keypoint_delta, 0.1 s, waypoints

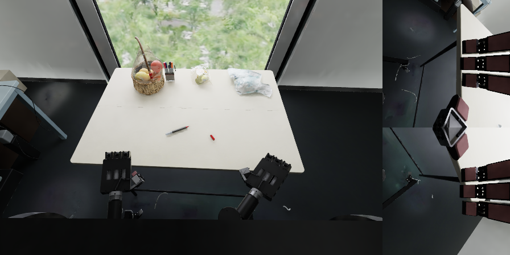R 320 814 328, -8 44 90, 99 9 5, 35, tips -24 92 160, -34 126 155, -39 147 131, -36 167 106. L -298 812 348, 60 46 65, 76 -9 -64, 35, tips -22 -99 156, -32 -133 151, -40 -154 127, -38 -171 100. Base. Camera 863, -1 81 59, 100 1 0

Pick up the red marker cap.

R500500500504501501495500500t499500500i500500500m500500500r500500500 L501501499497499504504498499t499500500i500500500m500500500r500500500 B513505508
